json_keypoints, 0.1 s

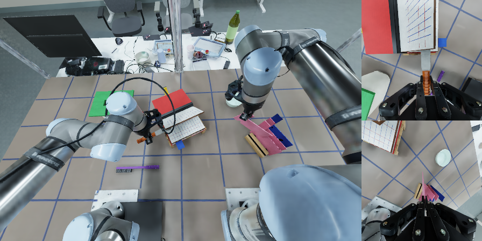R 434 -325 300, 3 -34 -94, 73 -63 25, 3. L 378 149 206, 0 0 -100, -91 -41 0, 21. Camera 181 -34 810, 42 3 -91, -2 -100 -5
{"right": {"points": [430.6, -284.3, 413.0, 425.4, -318.0, 297.4, 442.4, -332.7, 303.2]}, "left": {"points": [378.5, 149.5, 325.9, 360.0, 140.6, 205.9, 397.0, 157.5, 205.9]}}

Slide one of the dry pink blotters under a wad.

{"right": {"points": [420.4, -251.4, 434.9, 429.6, -288.9, 320.8, 445.1, -299.7, 327.4]}, "left": {"points": [378.6, 149.8, 326.1, 369.4, 145.0, 206.1, 387.7, 153.3, 206.0]}}
